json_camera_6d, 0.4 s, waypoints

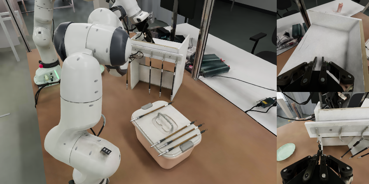R -75 -194 1237, 33 9 94, 90 27 -34, 7. L 95 -319 1288, 52 71 47, -12 61 -79, 23. Camera 878, -1 -79 -62
{"right": {"position": [-0.075, -0.194, 1.237], "rotation": [0.284, -0.959, -0.008, 0.900, 0.270, -0.344], "gripper": 0.007}, "left": {"position": [0.095, -0.319, 1.288], "rotation": [0.848, -0.351, -0.397, -0.116, 0.608, -0.786], "gripper": 0.023}}

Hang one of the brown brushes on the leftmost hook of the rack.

{"right": {"position": [-0.073, -0.198, 1.253], "rotation": [0.280, -0.960, -0.010, 0.902, 0.266, -0.341], "gripper": 0.000}, "left": {"position": [0.096, -0.298, 1.310], "rotation": [0.858, -0.334, -0.390, -0.119, 0.611, -0.783], "gripper": 0.023}}
